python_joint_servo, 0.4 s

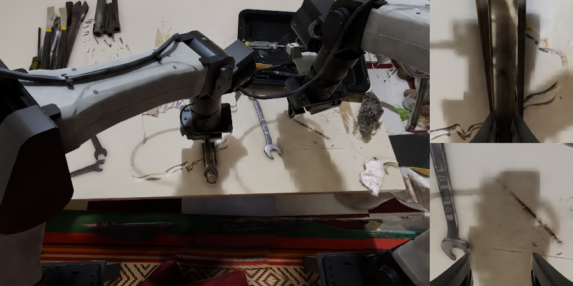R joints 20 108 84 -66 0 8, 330 -205 89, 0 -1 -100, 19 -98 1, 46. L joints -47 129 105 -67 1 -49, 292 7 44, -3 0 -100, 4 -100 0, 14. Camera 59 2 557, 39 -2 -92, -3 -100 1
right.servo_j([0.342, 1.889, 1.473, -1.160, 0.006, 0.147])
right.gripper.move(0.046)
left.servo_j([-0.816, 2.247, 1.828, -1.173, 0.016, -0.852])
left.gripper.move(0.014)

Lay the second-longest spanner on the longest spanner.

left.servo_j([-0.822, 2.266, 1.843, -1.178, 0.016, -0.849])
left.gripper.move(0.000)
